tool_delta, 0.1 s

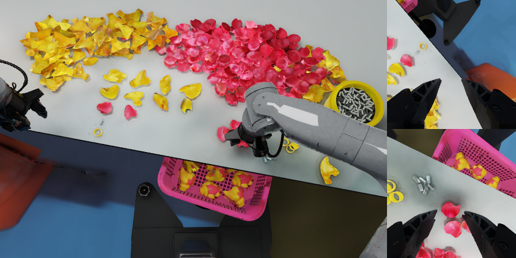R 151 814 239, 0 100 0, -98 0 -20, 59. L -452 721 266, 0 100 0, -77 -1 -63, 43. Camera 853, -1 95 32, 100 1 0

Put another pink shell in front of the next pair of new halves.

R501500517500500500501 L500500500500500500501
